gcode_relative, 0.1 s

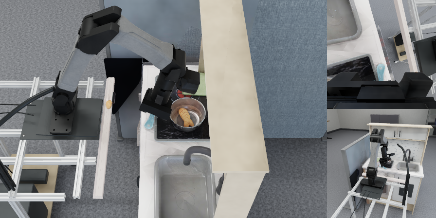R 297 -15 93, -31 -27 -91, -93 27 24, 41. Camera 323 -844 1266, 1 58 -81, 100 0 1

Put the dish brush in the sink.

G91 G1 X0.0 Y0.0 Z0.0 A0.0 B0.0 C0.0 S41.8
